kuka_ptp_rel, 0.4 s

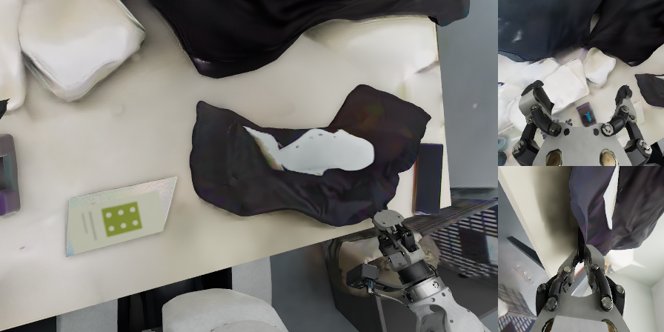R joints 26 46 -84 -106 -145 23 -3, 159 -348 52, 79 26 -55, 54 10 83, 9. L joints 110 -79 -122 -133 51 -29 -60, 358 343 270, 79 -23 -57, -27 -96 0, 120. Camera 306 189 705, -6 -35 -93, 2 -94 35

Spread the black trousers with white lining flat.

R: PTP_REL {A1 0.15, A2 0.02, A3 -0.07, A4 0.11, A5 0.00, A6 -0.06, A7 -0.05}
R: GRIP(0.0)
